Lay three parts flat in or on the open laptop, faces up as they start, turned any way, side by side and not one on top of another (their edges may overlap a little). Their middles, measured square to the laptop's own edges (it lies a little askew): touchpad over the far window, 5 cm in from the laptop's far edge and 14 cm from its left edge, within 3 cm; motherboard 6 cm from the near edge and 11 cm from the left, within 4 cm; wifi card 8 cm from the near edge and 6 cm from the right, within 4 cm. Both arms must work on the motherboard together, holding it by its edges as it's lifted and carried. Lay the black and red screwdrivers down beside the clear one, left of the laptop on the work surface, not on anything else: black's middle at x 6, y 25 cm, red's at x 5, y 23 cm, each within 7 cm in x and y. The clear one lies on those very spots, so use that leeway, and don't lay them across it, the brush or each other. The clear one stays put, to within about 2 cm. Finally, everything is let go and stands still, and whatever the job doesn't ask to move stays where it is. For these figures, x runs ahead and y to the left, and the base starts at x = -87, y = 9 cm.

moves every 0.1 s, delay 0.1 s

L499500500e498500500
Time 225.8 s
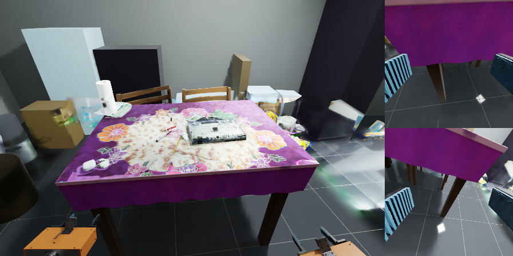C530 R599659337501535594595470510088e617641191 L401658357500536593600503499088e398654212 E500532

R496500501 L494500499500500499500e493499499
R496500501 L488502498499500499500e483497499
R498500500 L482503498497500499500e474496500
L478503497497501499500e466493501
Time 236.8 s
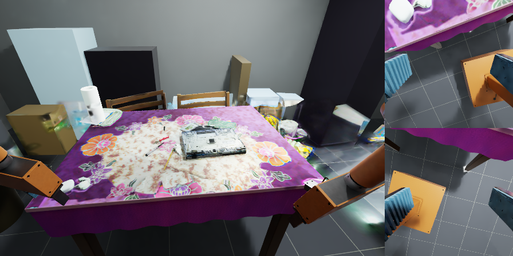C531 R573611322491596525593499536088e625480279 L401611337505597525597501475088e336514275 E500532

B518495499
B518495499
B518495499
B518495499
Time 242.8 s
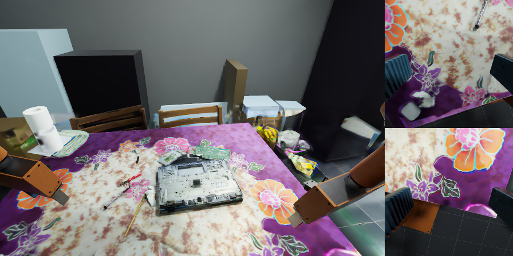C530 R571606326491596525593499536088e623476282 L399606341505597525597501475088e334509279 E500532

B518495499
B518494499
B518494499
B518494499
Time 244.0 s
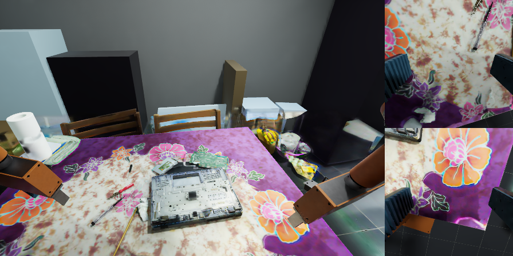C531 R570607320491596526593499535088e622476276 L398606337505597525597501474088e333510275 E500532

B518494499
B518494499
B518495499
B518495499
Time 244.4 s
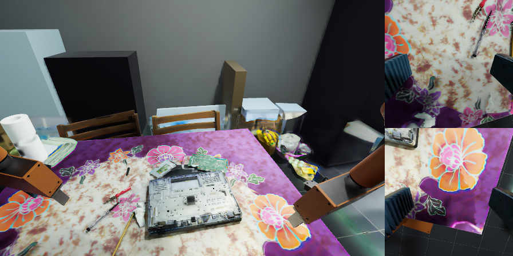C530 R573608326491596525593499537088e625478283 L401608340505597525597501476088e337511277 E500532

B518495499
B518495499
B518495499
B518495499
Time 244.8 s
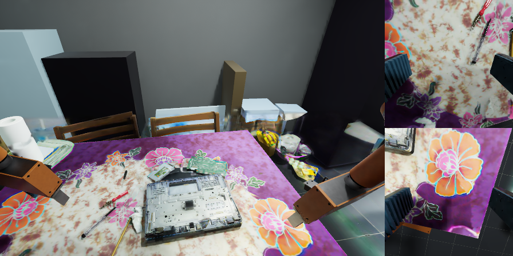C530 R573605326491596525593499536088e625475283 L400605341505597525597501475088e336508279 E500532

B518495499
B518494499
B518494499
B518494499
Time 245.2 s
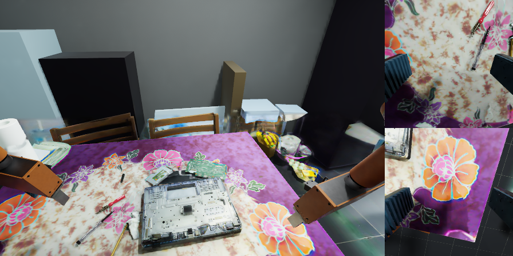C530 R574606322491596525593499536088e626476278 L402606337505597525597501475088e337509275 E500532

B514496499
B509497500
hold
hold
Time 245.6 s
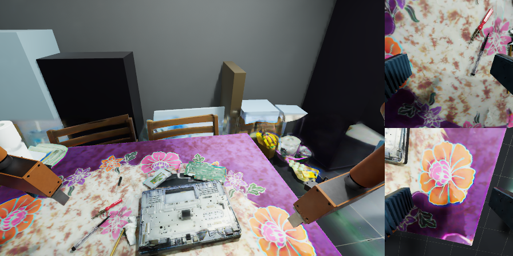C530 R574610320491596525593499536088e626479277 L402609335505597525597501475088e337513273 E500533

hold
hold
E500601
E500601
E500558
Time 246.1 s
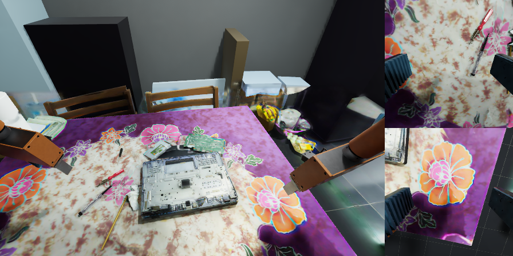C539 R572606321491596526594499535088e623476277 L399606338505597525597501474088e334509276 E500542

E500514
hold
hold
L500502504499501502500e505498507
